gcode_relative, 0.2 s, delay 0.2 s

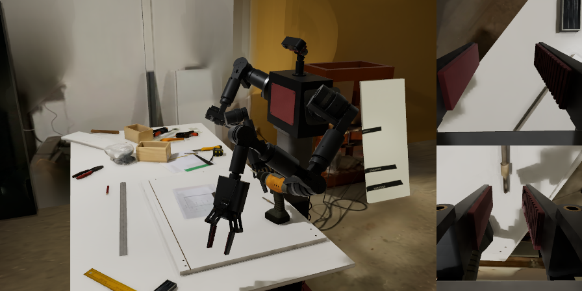R 194 234 79, -12 51 -85, -98 -22 0, 29. L 591 669 147, 34 26 -91, 61 -79 0, 54. Camera 935 1615 851, -32 -88 -34, -94 34 0

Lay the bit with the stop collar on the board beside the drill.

T1 G91 G1 X1.6 Y-6.5 Z22.9 A0.0 B0.0 C0.0 S29.9
T2 G91 G1 X0.0 Y0.0 Z0.0 A0.0 B0.0 C0.0 S56.4
